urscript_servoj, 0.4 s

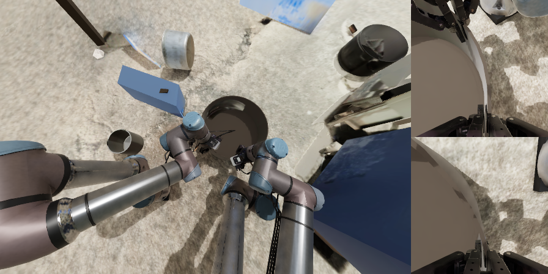R joints 68 -131 146 -96 -76 -108, 220 -174 128, -5 30 -95, -99 7 8, 5. L joints 31 -94 129 -133 -107 -115, 268 -31 132, -18 -25 -95, -82 57 1, 4. Camera 152 -31 837, 25 5 -97, 6 -100 -4
servoj([1.1819, -2.2883, 2.5532, -1.6669, -1.3194, -1.8930]) # right
rq_move(239) # right
servoj([0.5455, -1.6347, 2.2574, -2.3196, -1.8662, -1.9993]) # left
rq_move(242) # left

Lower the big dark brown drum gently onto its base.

rq_move(168) # right
servoj([0.5430, -1.6332, 2.2610, -2.3170, -1.8616, -2.0011]) # left
rq_move(167) # left
